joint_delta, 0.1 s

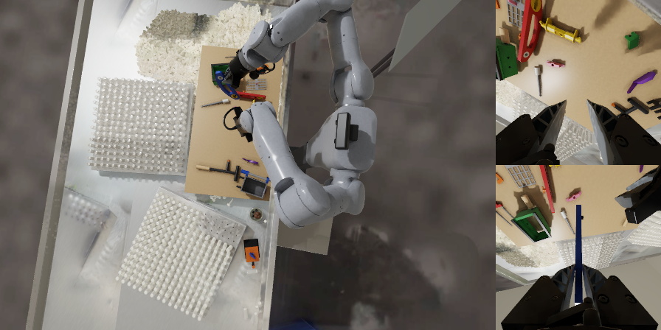R joints 37 -27 -9 -112 -7 -33 72, 459 -185 346, 58 16 -80, 3 98 22, 10. L joints 130 82 -142 -103 -40 13 -50, 404 -40 212, 32 -7 -94, -49 84 -23, 33. Camera 334 175 1167, 1 -7 -100, -99 -10 0

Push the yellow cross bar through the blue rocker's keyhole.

R500500500500500500500490 L469548492420613481561499
